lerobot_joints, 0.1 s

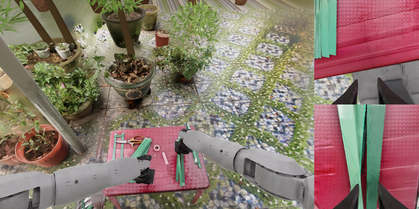R joints -46 -18 88 45 -117 -38 -39, 578 -102 25, 1 0 -100, -6 -100 0, 24. L joints 41 40 -92 -90 118 30 -53, 396 119 93, 0 -2 -100, -15 -99 2, 25. Torso joints -298. Base. Camera 160 58 979, 66 0 -76, 0 -100 0
{"right_j1.pos": -45.7, "right_j2.pos": -17.6, "right_j3.pos": 88.4, "right_j4.pos": 45.3, "right_j5.pos": -117.1, "right_j6.pos": -37.7, "right_j7.pos": -39.2, "right_grip.pos": 27, "left_j1.pos": 41.2, "left_j2.pos": 40.1, "left_j3.pos": -92.1, "left_j4.pos": -90.4, "left_j5.pos": 117.7, "left_j6.pos": 30.4, "left_j7.pos": -53.3, "left_grip.pos": 28, "t1.pos": -298.5, "forward.pos": 0.0, "left.pos": 0.0, "turn_left.pos": 0.0}

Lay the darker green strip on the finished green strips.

{"right_j1.pos": -46.2, "right_j2.pos": -20.2, "right_j3.pos": 87.2, "right_j4.pos": 50.8, "right_j5.pos": -119.3, "right_j6.pos": -37.7, "right_j7.pos": -43.6, "right_grip.pos": 29, "left_j1.pos": 41.2, "left_j2.pos": 40.1, "left_j3.pos": -92.1, "left_j4.pos": -90.4, "left_j5.pos": 117.7, "left_j6.pos": 30.4, "left_j7.pos": -53.3, "left_grip.pos": 29, "t1.pos": -298.5, "forward.pos": 0.0, "left.pos": 0.0, "turn_left.pos": 0.0}
